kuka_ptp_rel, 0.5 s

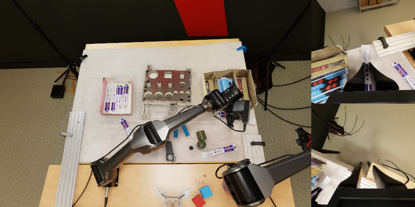R joints -68 59 -48 65 0 -1, 91 -506 163, 13 -29 -95, -92 -40 0, 28. L joints -60 145 -136 55 27 35, 241 -312 85, -17 -63 -75, -97 26 0, 8. Camera -38 -1 955, 38 8 -92, 0 -100 -8

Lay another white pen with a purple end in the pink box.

R: GRIP(28.9)
L: PTP_REL {A1 -0.05, A2 0.26, A3 -0.49, A4 0.15, A5 -0.03, A6 -0.06}
L: GRIP(0.0)
